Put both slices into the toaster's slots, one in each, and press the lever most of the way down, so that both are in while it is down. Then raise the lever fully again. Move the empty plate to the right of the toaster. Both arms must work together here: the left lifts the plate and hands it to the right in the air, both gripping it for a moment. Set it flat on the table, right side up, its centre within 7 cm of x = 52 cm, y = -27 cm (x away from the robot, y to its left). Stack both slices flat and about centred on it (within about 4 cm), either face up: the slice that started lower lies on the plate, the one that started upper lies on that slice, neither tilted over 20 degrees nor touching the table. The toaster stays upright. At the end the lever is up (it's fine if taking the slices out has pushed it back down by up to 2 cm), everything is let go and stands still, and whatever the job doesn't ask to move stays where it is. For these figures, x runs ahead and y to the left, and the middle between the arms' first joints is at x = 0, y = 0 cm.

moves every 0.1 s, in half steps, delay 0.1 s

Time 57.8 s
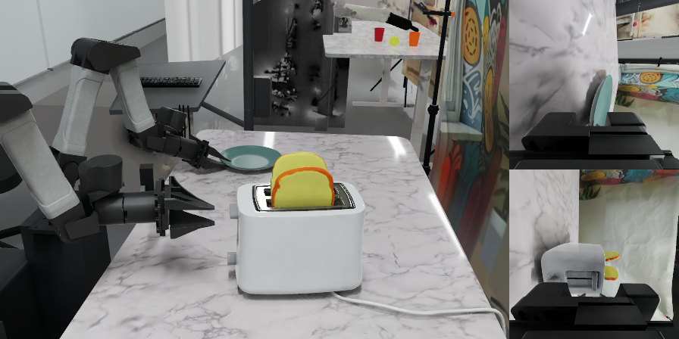C524 R483606445599502515502400503028 L485638578575542551534409524010

R502492502 L500496500
R502492502 L500478500500500500493
R502492502 L500458500500500500495
R502492502 L500438500502500498495
R502492502 L502418502
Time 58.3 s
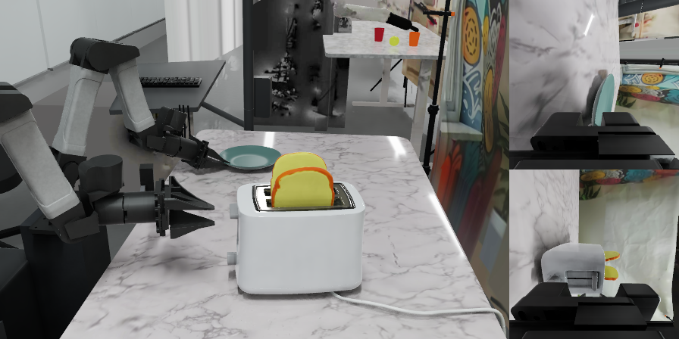C524 R483606445599502515502400503028 L485638578574544551536410526005

R502492502 L506416504504500494496
R502494502 L506430504
R502494502 L506448504
R502494502 L502456502
R500494502 L502458502
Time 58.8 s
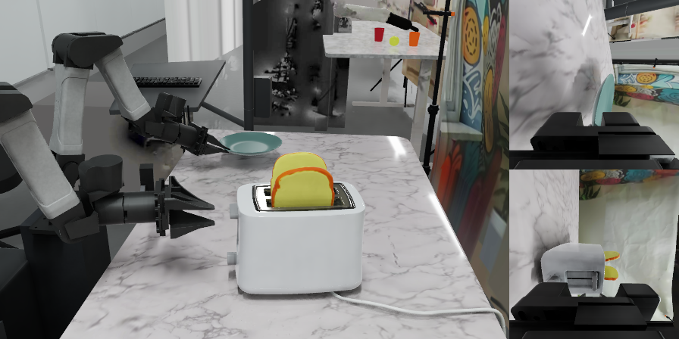C524 R483606445599502515501400503028 L485629578574543552535410525005

R500494502 L504452502
R500496502 L506444504506500494496
L507440507507500493496
L507440507507502493496
L507448507507502493496
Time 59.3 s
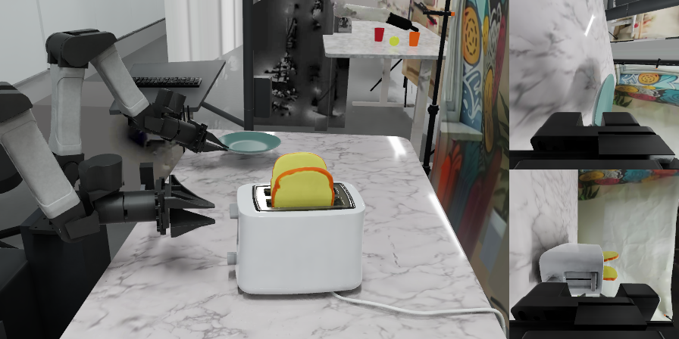C524 R483605445599501515501400502028 L484627577573545551537411526005

L506454504506502494496
L506460504504502494496
L506460504506502494496
L508458505507502493496
L508456505507502493496
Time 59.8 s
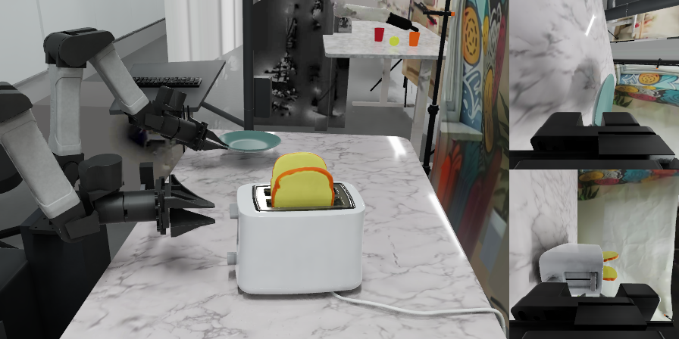C524 R483605445599501515501400502028 L484626577573546551537411527005

L508460505507502493496
L506470504506502494496
L502490500
L498504498
L498508496
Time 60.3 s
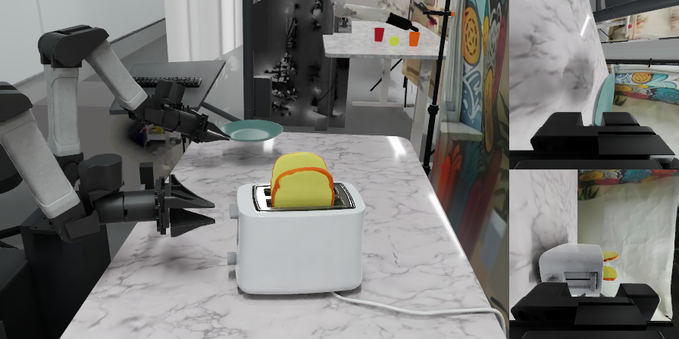C524 R483605445599501515501400502028 L486619579575541552534409524005

L498508498
L498508498
L498508500
L498508498
L498506498
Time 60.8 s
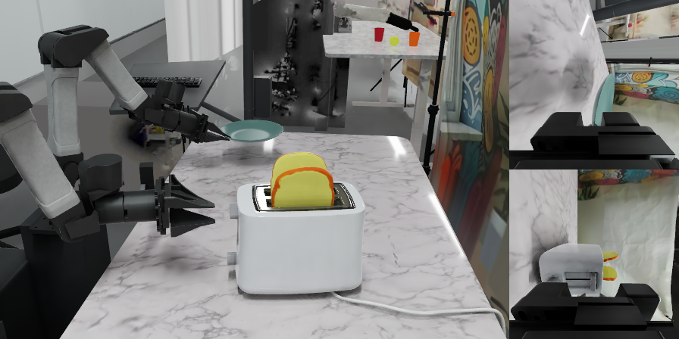C524 R483605445599501515501400502028 L486619578575541552534409523005

L498508498
L498506500
L498506500
R498492498500498504500 L502496476498508500496
R498484498498494506500 L506484452498516500496
R496474496497492510500 L508472426498524500496
R494468494495492510500 L511458409498530500496
R494474494495492514500 L512454405498532500496
R497486490493492515507 L510458406498532502496
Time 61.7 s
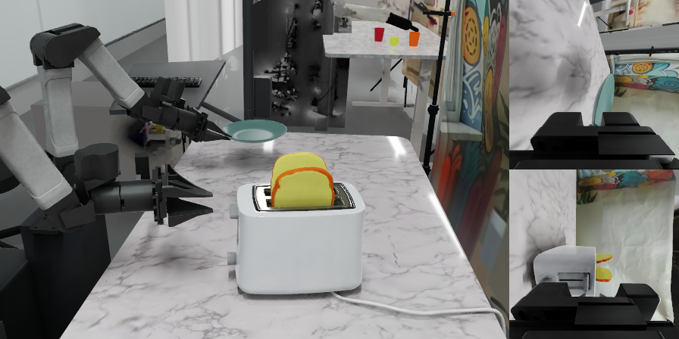C524 R482599446598502519501400501028 L488615569581540543535408519005

R501492486490492519507 L506468406496532504496
R501490486490492519500 L506472406496532506496
R501486486491492517500 L506470406496532506496
R501484488491492517500 L506464406498532506496
R501486488491492517500 L507456408498532504496
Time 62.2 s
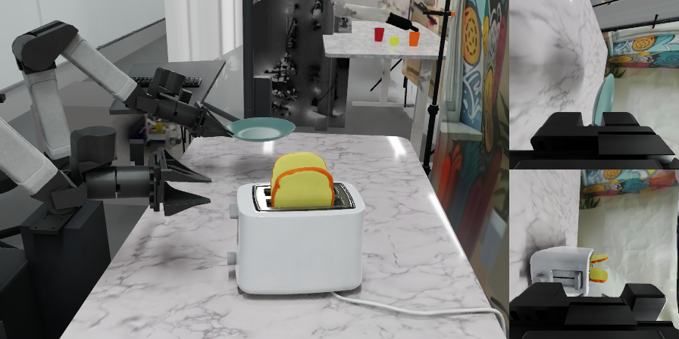C524 R482593445597508524507400504036 L490608551588540526538408512005

R501498490493494515500 L507460438498524502496
R499498488493494515504 L509454439500524500496
R499496486493494517500 L509452435500524500496
R499486484493494517500 L509446416500528500496
R499484486495496512500 L507452432500524498496
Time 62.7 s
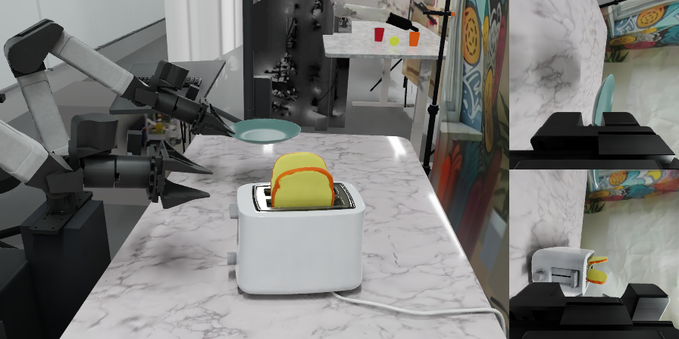C524 R482590445595515528514401508040 L491603537590542512541409506005

R499484486495494512500 L505450434500524498496
R499490486493494515500 L505452434500524500496
R499486482491494517500 L506446420500528502496
R499486484493496513500 L503452434500524500496
R497484486493494513506 L501450434500524498496
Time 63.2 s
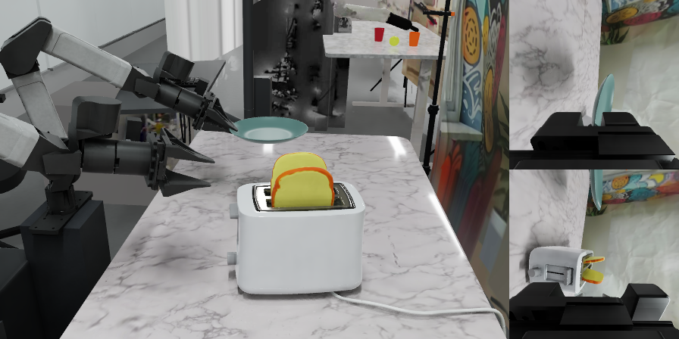C524 R483584444593520531518402510040 L493596523591541497541409499005

R497488486493492515506 L499452432500524500496
R497486482491492515500 L503448418500528502496
R498476480491492515500 L504442406500532500496
R495474482491490515500 L503442408500532500496
R495476484491490515500 L501452414500530502496
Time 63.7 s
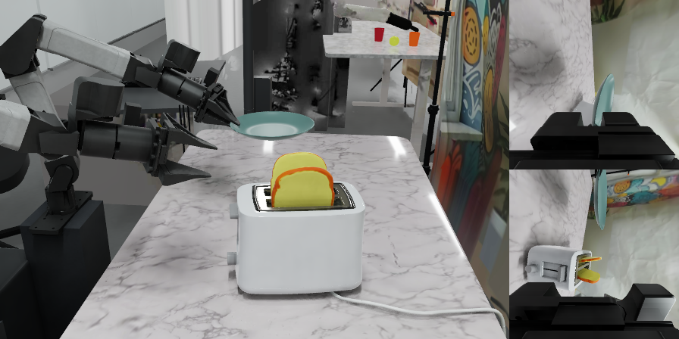C524 R484579443590526534523403512046 L495588508590540482539408491005

R491480483491490515500 L501460416500530504496
R491484483489490517500 L501468414500530506496
R491486481489490517500 L501474414499530508496
R489482481489490517500 L501474412499530508496
R489484481489490517500 L501474412499532508496
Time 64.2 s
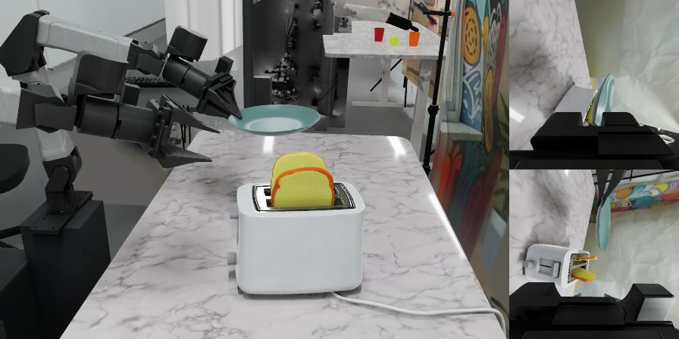C524 R485571441587532538528405515046 L495579490585539465535408483005

R487486483489490517500 L501472412502532506496
R489488481491490517500 L499474412502532506496
R489494483491490517500 L496478419502528506496
R489500483491490517500 L494482429501526508496
R491510487491492517500 L495488443501520508496
